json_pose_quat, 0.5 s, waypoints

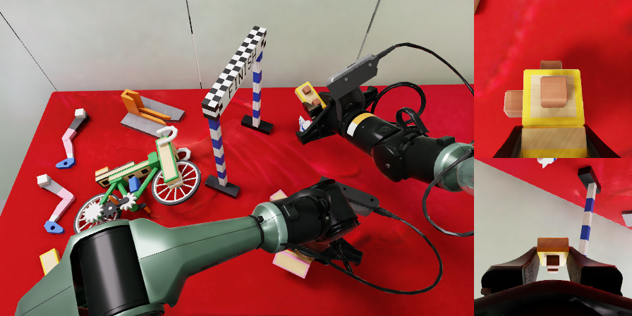R 445 -144 190, 81 35 -47, -48 86 -18, 31. L 188 -111 79, 0 -2 -100, -46 -89 2, 31. Camera 13 -3 693, 52 3 -85, -1 -100 -4
{"right": {"position": [0.445, -0.144, 0.190], "rotation": [0.513, -0.260, 0.816, 0.053], "gripper": 0.031}, "left": {"position": [0.188, -0.111, 0.079], "rotation": [0.011, 0.971, -0.238, 0.002], "gripper": 0.031}}

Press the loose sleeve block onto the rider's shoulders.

{"right": {"position": [0.410, -0.141, 0.209], "rotation": [0.402, 0.015, 0.895, 0.193], "gripper": 0.000}, "left": {"position": [0.162, -0.076, 0.144], "rotation": [0.095, 0.863, -0.496, 0.009], "gripper": 0.000}}
